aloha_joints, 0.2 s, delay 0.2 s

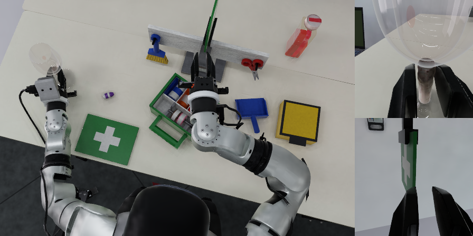R joints -87 -37 56 -16 -87 -18 69, 385 22 278, 96 24 -12, -25 97 0, 14. L joints -15 43 8 31 -41 -9 2, 347 410 67, 92 38 -11, 38 -93 0, 17. Camera 74 -2 940, 25 6 -97, 24 -97 0
[-0.257, 0.748, 0.135, 0.538, -0.722, -0.151, 0.034, 0.21, -1.521, -0.653, 0.977, -0.272, -1.526, -0.316, 1.205, 0.18]

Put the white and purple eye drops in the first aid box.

[-0.257, 0.741, 0.125, 0.534, -0.720, -0.165, 0.020, 0.40, -1.521, -0.653, 0.977, -0.272, -1.526, -0.316, 1.205, 0.19]
